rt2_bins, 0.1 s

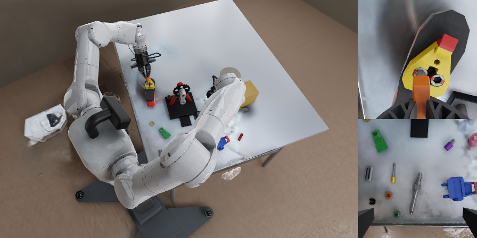R 391 -122 334, -5 21 -98, 94 -32 -12, 89. L 382 407 124, -14 -39 -91, 99 -14 -9, 14. Camera -6 -449 1199, 30 41 -86, 81 -59 0

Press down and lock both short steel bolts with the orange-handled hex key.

0 128 128 128 128 128 128 2 128 128 129 129 129 134 255
